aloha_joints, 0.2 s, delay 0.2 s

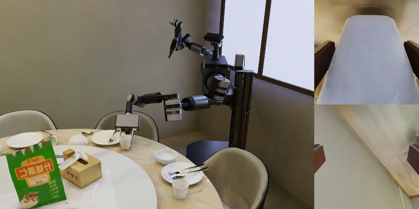R joints 13 46 47 -109 101 132 -112, 449 -440 309, 32 0 -95, 1 100 0, 74. L joints -15 39 29 -94 -64 106 46, 600 770 41, -4 75 -66, -100 -6 -1, 60. Torso joints 405. Base. Head 46 34. Camera 230 2306 843, 11 -93 -34, -99 -12 0
[-0.258, 0.688, 0.515, -1.637, -1.109, 1.848, 0.806, 0.81, 0.221, 0.812, 0.819, -1.896, 1.771, 2.303, -1.948, 1.00, 0.405, 0.000, 0.000, 0.000, 0.800, 0.598]

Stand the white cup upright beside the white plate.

[-0.249, 0.690, 0.517, -1.635, -1.106, 1.841, 0.801, 1.00, 0.221, 0.812, 0.819, -1.896, 1.771, 2.303, -1.948, 1.00, 0.405, 0.000, 0.000, 0.000, 0.800, 0.598]
